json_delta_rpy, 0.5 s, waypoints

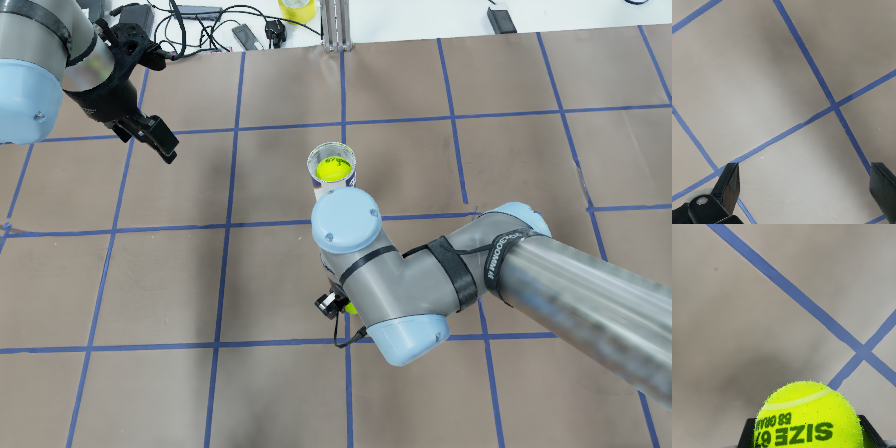R 382 -18 63, 0 0 -100, -67 74 0, 66. L 587 299 233, 0 -1 -100, -49 -87 0, 87. Camera 187 -29 799, 41 5 -91, -2 -100 -6

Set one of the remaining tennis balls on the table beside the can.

{"right": {"position": {"x": 63.0, "y": 1.5, "z": -11.2}, "rotation": {"roll": 0.0, "pitch": 0.0, "yaw": 0.7}, "grip": 0.29}, "left": {"position": {"x": -0.2, "y": -0.2, "z": 0.2}, "rotation": {"roll": 0.0, "pitch": 0.1, "yaw": 0.0}, "grip": 1.00}}
